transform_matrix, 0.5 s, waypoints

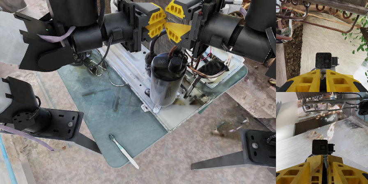R 214 -9 476, 54 82 -19, -31 -2 -95, 27. L 219 15 468, 55 -81 -20, 33 -2 95, 6. Camera -89 7 722, 44 12 -89, 13 -99 -7
right matrix: 0.778 -0.314 0.544 0.214 -0.577 -0.017 0.816 -0.009 -0.247 -0.949 -0.194 0.476; gripper: 0.027
left matrix: 0.768 0.325 0.551 0.219 0.588 -0.016 -0.809 0.015 -0.254 0.945 -0.203 0.468; gripper: 0.006

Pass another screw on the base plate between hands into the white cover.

right matrix: 0.773 -0.320 0.548 0.214 -0.584 -0.020 0.812 -0.008 -0.249 -0.947 -0.203 0.472; gripper: 0.018
left matrix: 0.768 0.326 0.551 0.219 0.588 -0.015 -0.809 0.015 -0.255 0.945 -0.203 0.468; gripper: 0.004
